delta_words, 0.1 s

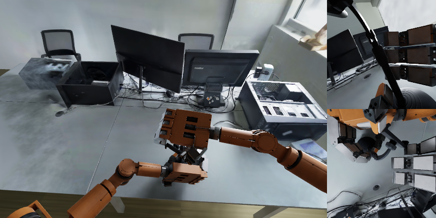R 64 548 352, 22 96 16, 37 7 -93, 44, tips -130 -48 137, -171 -122 124, -116 -126 128, -94 -152 115. L 93 689 420, -17 0 99, 89 -42 16, 13, tips -134 67 121, -114 86 118, -87 108 114, -63 131 104. Base. Camera 764, 0 68 73, 100 -1 0

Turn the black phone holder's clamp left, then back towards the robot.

R right 7 down 1 near 3 tipnear 1 ccw 6 close 1t499500500i500500499m501501500r501501500 L down 1 near 2 tipaway 0 close 1t500500500i500500501m500500500r500500500 B500500500
